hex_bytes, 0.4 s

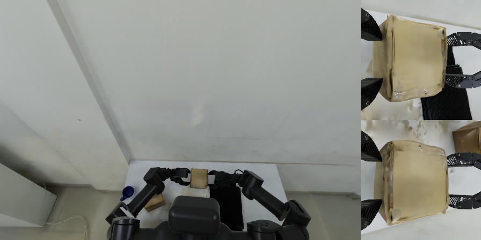R 202 1245 476, -61 75 25, 8 -26 96, 60. L 58 1242 489, 65 74 16, -7 27 -96, 59. Camera 1388, 0 78 63, 100 0 0

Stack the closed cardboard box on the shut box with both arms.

8337F080D8008008006E57F480C7D68008008006F0
